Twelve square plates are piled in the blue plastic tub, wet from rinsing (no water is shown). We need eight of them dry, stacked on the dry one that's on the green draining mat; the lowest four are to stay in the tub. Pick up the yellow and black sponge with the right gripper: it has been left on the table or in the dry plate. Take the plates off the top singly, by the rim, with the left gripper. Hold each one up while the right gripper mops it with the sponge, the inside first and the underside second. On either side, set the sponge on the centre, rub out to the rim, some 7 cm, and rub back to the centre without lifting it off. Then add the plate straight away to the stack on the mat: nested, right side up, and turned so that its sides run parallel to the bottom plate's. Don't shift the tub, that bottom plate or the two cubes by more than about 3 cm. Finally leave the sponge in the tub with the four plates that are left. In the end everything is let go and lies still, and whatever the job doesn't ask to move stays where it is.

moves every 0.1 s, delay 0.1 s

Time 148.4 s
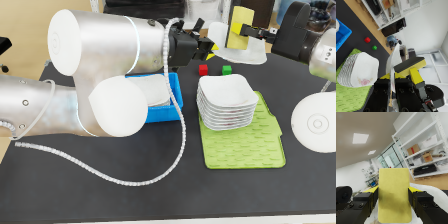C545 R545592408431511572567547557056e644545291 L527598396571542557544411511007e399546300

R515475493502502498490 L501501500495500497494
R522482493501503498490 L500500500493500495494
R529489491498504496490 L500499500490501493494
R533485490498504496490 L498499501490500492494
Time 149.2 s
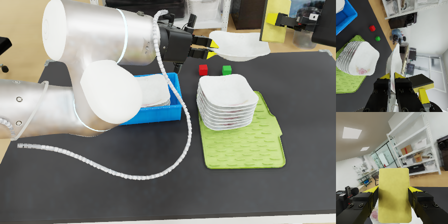C545 R566582400440522577577542548056e649531269 L528598396579542545528410534007e390556304

R525518489495505494490 L498499501485500488494
R514528487496505493490 L498499501485500488494
R506533487496504493490 L499502500485500489494
R499526491497502494490 L500502500490500492494
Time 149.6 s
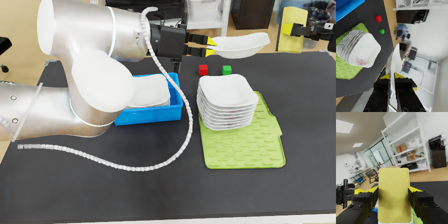C545 R573591396447532579583538540056e644525263 L527598397585538536514416553007e385563306

R498525490498503494490 L501501500490501492494
R496530487498504494490 L502501499486501490494
R494526488498502495490 L500501500490500493494
R486524492499501494490 L500501499491501493494
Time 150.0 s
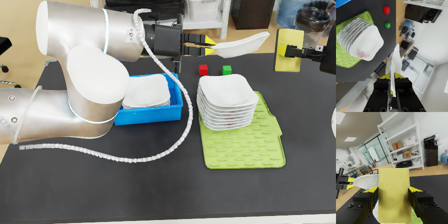C545 R573599393453536580587533536056e635522266 L527598397589534531507423563007e382568307

R480526495499503494490 L501501498488501491494
R479524495499501494490 L500501500490500492494
R474520497501500494490 L501502499490501492494
R472521500502502495490 L502501498487501491494
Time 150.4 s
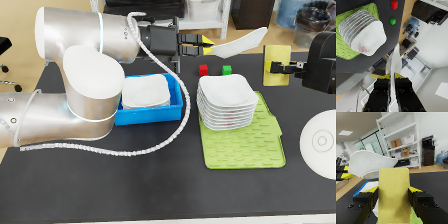C545 R566608391459539583591527532056e618520274 L527598397593527526499434575007e379575309

R473520500501501495490 L501501499490501493494
R475509507502501495490 L501501499494501495494
R476498515503502496490 L501500499494500495494
R494495521503499497490 L501501499496500497494
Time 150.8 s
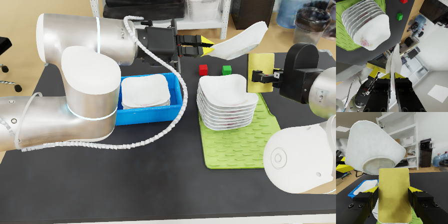C545 R558613393463539584593521530056e605521279 L526598397595523523494442581007e378579310

R516496523502497498490 L502501498
R523499516 L502501497
R525499516500500501490 L502501497
R525498520501497500490 L503501497
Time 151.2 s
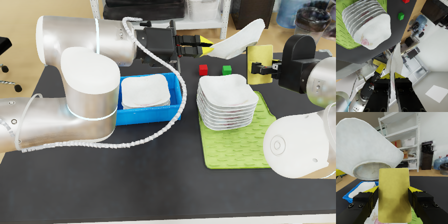C545 R560612400462539584592517534056e607523282 L526599398595522523493444582007e377580310

R524498516 L503500497
R517494518 L502501498
R508490524500498500490
R509487526
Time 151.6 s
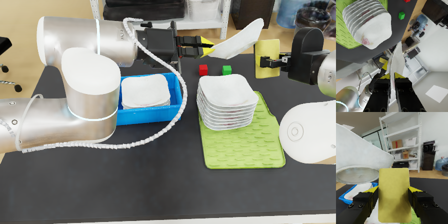C545 R566611408459539582591517538056e616526284 L527599397595522522493444583007e377580310

R512488523501499500490
R503496506
R500501492
R492508480
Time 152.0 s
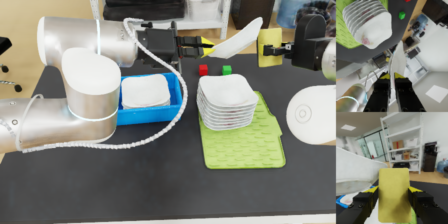C545 R569608412458538583591516538056e620527284 L527599397595522522493444583006e377580310

R489510474
R479507476500498499490
R471502480500497499490
R466498482501496499490
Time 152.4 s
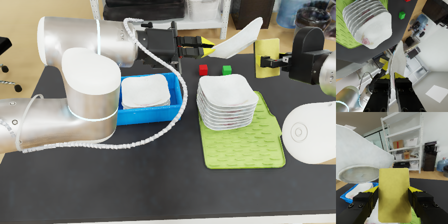C545 R565611404458538582591516538056e616525283 L527599397595522522493444583006e378580310

R466497481501496499490
R489500476498501502490 L503506498503499505494
R510501472495506505490 L505512498506498511494
R515501479496506504490 L506509496506499510494
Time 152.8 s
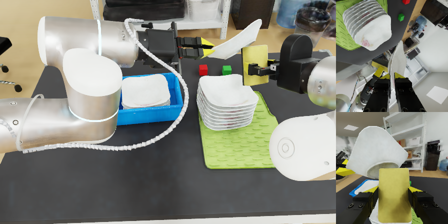C545 R559612395459539582591521536056e612522280 L527602397593527525496442581006e380576309

R519490488498502504490 L505508498507499511494
R526483492497500506490 L504512499508498514494
R524484495498501505490 L503509499506498510494
R521479500501500505490 L505506498506499510494
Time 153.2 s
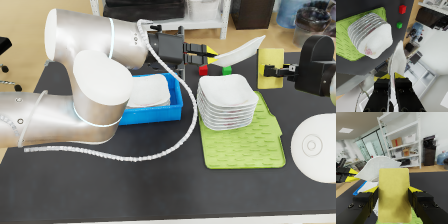C545 R566608391458540581590526534056e620520273 L529605396588537529502435576006e385567308

R519474503501498505490 L504510499507498512494
R522475505501499506490 L504509499507498511494
R513485503501500504490e525505489 L506510497508499512494
R505496501 L505513498509498515494
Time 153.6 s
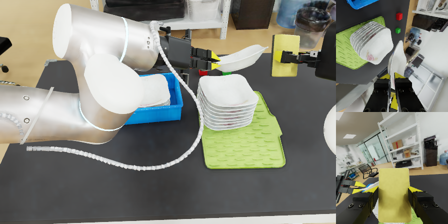C545 R573600392454537581588531536056e633521266 L531610395580548535511429570006e395556305

R499498500 L507515497510498516494
L509515496511498517494
L508516496510498517494
L507517496511499518494
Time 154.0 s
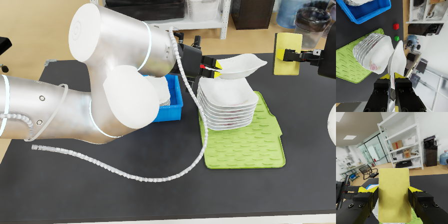C545 R573600392453536581588532536056e635521266 L532616395569558544522426563006e407545301

L506516498511499518494
L506515498510499517494
L505509498507499511494
L503507499505500507494
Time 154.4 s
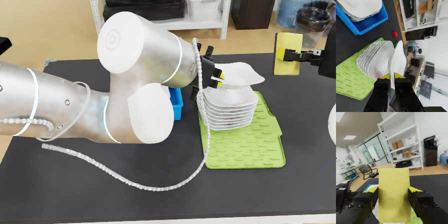C545 R573600392453536581588532536056e635521266 L534622394555565553537425555006e425536294

L500508501504499505494
L498509502503499504494
L500508501502500503494
L499506502502500502494
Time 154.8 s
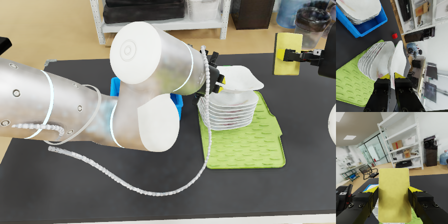C545 R573600392453536581588532536056e635521266 L534625393550566556541425552006e433534292

L499505502502499502494
L499505502502499503494
L500505501502500503494
L500502502
